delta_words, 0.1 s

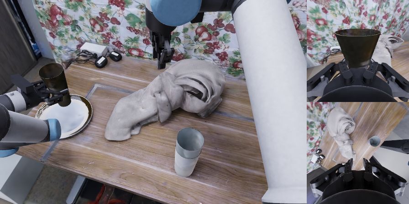R 15 396 495, -3 100 9, 28 9 -96, 36. L -368 658 639, 57 34 74, 79 0 -61, 66. Camera 873, 0 76 65, 100 0 0

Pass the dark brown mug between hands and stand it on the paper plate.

R close 1 L left 35 down 79 away 8 tipaway 0 close 39
